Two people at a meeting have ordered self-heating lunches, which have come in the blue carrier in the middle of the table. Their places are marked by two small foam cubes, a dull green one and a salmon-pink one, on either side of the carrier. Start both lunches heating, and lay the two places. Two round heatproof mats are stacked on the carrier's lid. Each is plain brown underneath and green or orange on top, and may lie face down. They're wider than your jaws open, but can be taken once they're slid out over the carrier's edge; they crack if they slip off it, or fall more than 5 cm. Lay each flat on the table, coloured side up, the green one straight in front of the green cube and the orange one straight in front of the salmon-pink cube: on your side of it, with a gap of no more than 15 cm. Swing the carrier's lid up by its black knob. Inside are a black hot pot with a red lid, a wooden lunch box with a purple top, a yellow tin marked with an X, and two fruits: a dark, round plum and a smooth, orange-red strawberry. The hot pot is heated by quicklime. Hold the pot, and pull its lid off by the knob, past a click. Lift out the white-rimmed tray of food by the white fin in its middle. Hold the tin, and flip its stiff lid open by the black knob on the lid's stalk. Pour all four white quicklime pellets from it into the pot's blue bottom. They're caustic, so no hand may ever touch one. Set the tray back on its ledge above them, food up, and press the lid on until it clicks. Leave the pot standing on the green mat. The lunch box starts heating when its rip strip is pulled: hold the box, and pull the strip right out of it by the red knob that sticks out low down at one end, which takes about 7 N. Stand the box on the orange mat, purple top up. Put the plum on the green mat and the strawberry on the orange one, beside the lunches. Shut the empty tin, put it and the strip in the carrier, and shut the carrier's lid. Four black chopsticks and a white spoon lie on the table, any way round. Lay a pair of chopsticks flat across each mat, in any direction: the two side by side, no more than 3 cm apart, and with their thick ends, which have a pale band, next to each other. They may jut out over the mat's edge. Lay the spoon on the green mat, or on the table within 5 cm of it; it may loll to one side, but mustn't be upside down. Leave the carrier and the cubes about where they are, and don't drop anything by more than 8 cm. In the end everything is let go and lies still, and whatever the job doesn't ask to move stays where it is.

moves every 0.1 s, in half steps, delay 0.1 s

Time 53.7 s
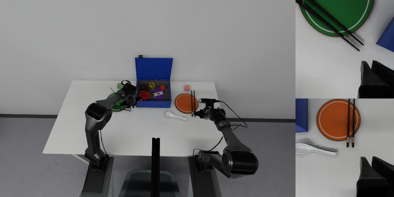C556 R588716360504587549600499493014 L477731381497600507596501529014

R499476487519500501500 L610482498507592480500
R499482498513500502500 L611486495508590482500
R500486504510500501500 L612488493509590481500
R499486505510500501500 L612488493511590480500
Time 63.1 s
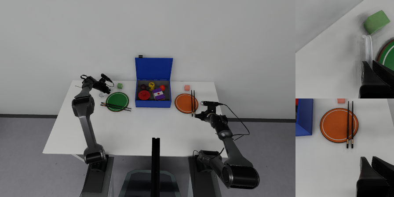C556 R588713358504583556600500492014 L425744427533587536573500432013

L498526501
L498514501
L499506498
L499506498
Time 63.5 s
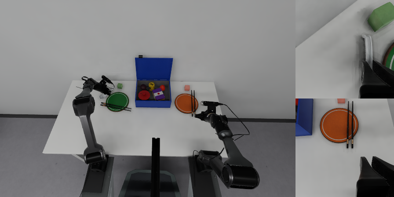C556 R588713358504583556600500492014 L425747428533587536573501432013

L499506498
L499506498
L499504498
L499504498
L499504498
L499504498
L499504498
L499504498
hold
L501504497500500500516
L501504497500500500516
L499504498499500498513
L499496503
L501494502
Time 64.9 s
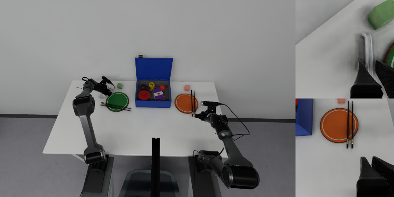C556 R588713358504583556600500492014 L425748427533587536573500432027

L501496502
L502496503
L494464494
L486434485
L509412472497496502500
L536402463492494502500
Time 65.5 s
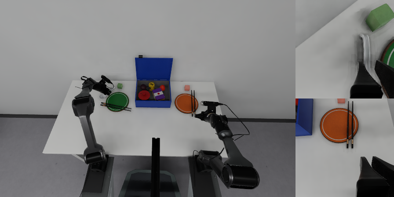C556 R588713358504583556600500492014 L424741426534587536573500432027

L584420453487488505500
L622440447482488506500
L644452446483486507500
L647454446488484507500
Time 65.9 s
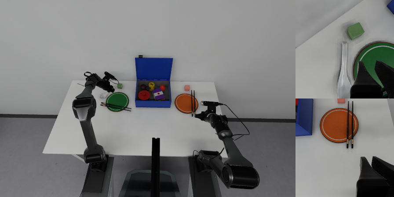C556 R588713358504583556600500492014 L441730419529590531577497436027

L643452447492484507500
L640450450499484505500
L638450454505484504500
L637448457508484502500
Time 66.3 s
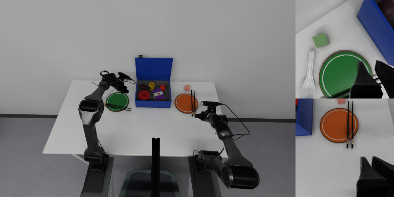C556 R588713358504583556600500492014 L466723411524593529581497442027

L627450460512484500500
L619452465512484497500
L594458475513486495500
L575462482513488495500
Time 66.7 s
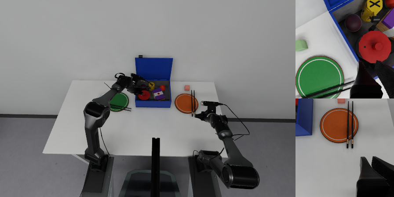C556 R588713358504583556600500492014 L486718403521592533585499447027

L544468495511492496500
L523472503510496497500
L507476508510498497500
L502478508508500498500
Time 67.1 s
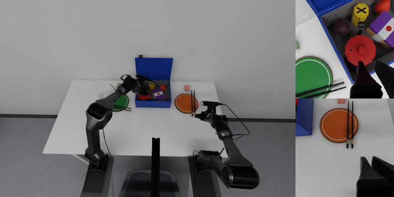C556 R588713358504583556600500492014 L491717402521591535587499450027

L502480508508500498500
L501482506506500499500
L501484506506500499500
L502490503
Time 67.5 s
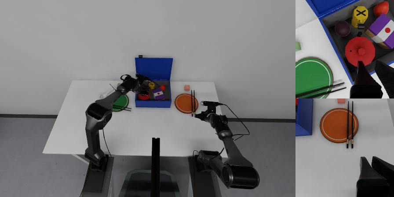C556 R588713358504583556600500492014 L491715402522590537587500450027

L502494503
hold
hold
hold
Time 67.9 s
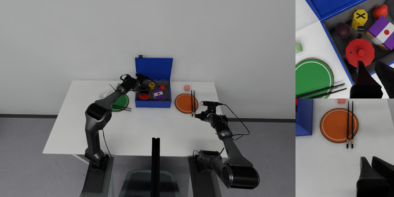C556 R588713358504583556600500492014 L491714403522590538587500450027

L508528509500500500513
L515556521500500500513
L519572528500500500506
L516578528
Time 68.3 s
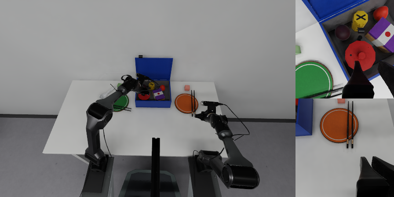C556 R588713358504583556600500492014 L493719405523589539587500450040

L513568522
L512560521
L508540514
L504524507
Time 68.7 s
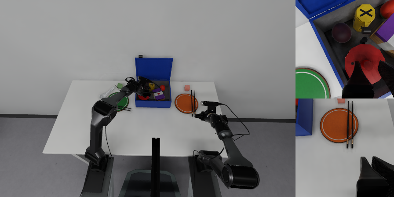C556 R588713358504583556600500492014 L495728409522589539587500450040

L501512502
L500508500
L500508500
L500508500
L500508500
L500506500
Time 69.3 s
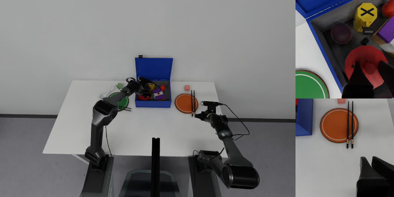C556 R588713358504583556600500492014 L495729409522589539587500450040

hold
hold
hold
hold
R500500500500500500516 L499500498500500500460
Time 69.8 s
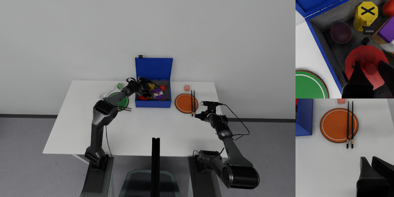C556 R588713358504583556600500492014 L495730409522590539587500450040

R500500500500500500516 L499500498500500500460
R500500500500500500509 L499500498500500500475
L500500500500500500483
L499500498500500500483
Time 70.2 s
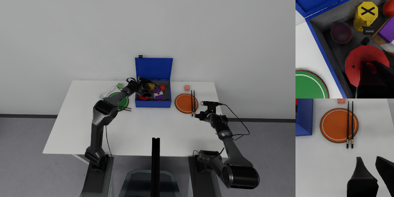C556 R588713358504583556600500492029 L495730409522590539587500450018

L499500498500500500483
R490504499505488493500 L497462499
R479508500511478487500 L495424499503500498490
R459516501519460477500 L494390497
R447520501526448469500 L495362499505500497490
R434524502531436466500 L497372472505516497490
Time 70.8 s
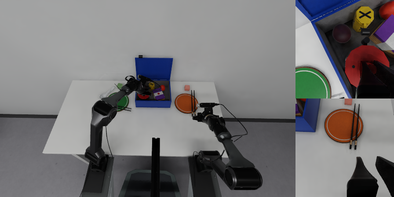C556 R582715359501578563599490510029 L495719408522590538587500450018

R425526502533432469500 L497392439503530498490
R411530503531426477500 L502426401503554501490
R402534502528422481500 L505452374501568502490
R400534503522424490500 L518478364501582502490
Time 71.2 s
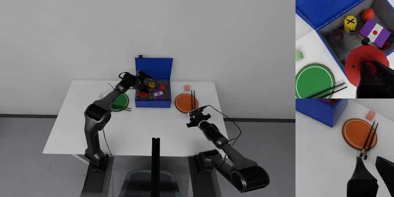C556 R570720360486566574586471543029 L494706396529590533573501432018

R422528497510442497500 L517488407500558500490
R410534493500438504500 L524494410500562500490
R403544489490434515500 L536514414501568497490
R394544493485428525500 L547536403502584496490
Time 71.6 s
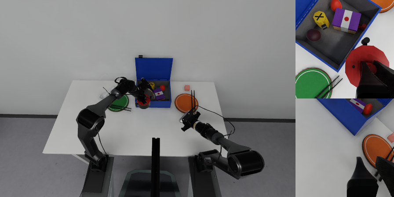C556 R555726360460564565564468570029 L497708380538590520544501410018

R399534494480432533500 L562558413501586495490
R409526495477436536500 L570570426501584495490
R429520493478448534500 L569576448502572496490
R445516493480456530500 L561580457502562496490
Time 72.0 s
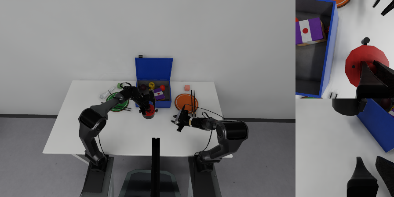C556 R540732360429561536537488592029 L507719367543590499498500400018

R461510493485466522500 L539574475502538496490
R471508494487474517500 L522566487500520496490
R484504496493486511500 L511552496500508496490
R494500497494494506500 L505540497
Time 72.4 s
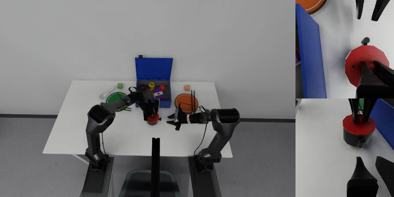C556 R534734359419555519521497598029 L511732364542590492482500402018

L503522498
L503506498
hold
hold
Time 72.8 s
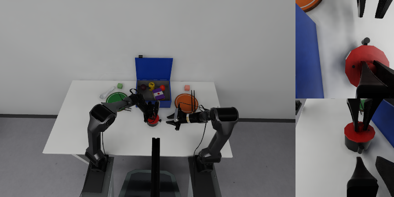C556 R534734359418554518521498598029 L511735364543590492481501402018

hold
hold
hold
hold
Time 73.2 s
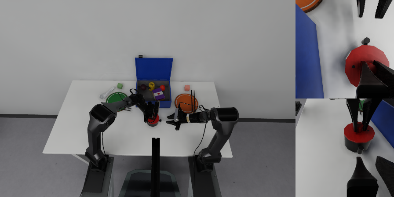C556 R534734359418554518521499598029 L511735364544589492481501402018

hold
hold
R479514503
R457528506501498502500
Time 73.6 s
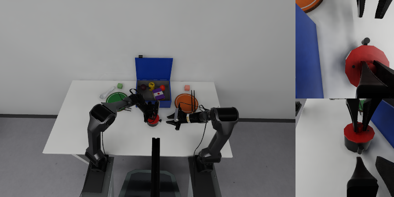C556 R534734359418554518521500598029 L511735364544589492481501402018

R448536510
R450534518
R456530519
R462530518
